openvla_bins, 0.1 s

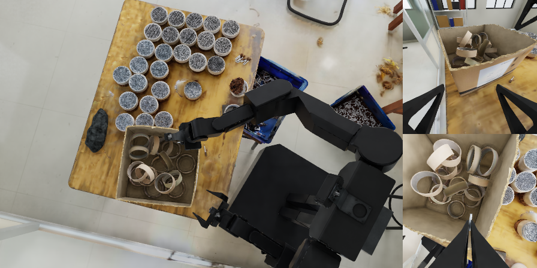R -73 29 1229, -42 27 87, -17 -96 22, 3. L 4 273 1248, -79 -42 44, 53 -84 15, 99. Camera 1413, 0 -16 -99

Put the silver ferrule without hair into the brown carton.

125 135 128 130 129 122 0 128 128 128 128 128 128 253
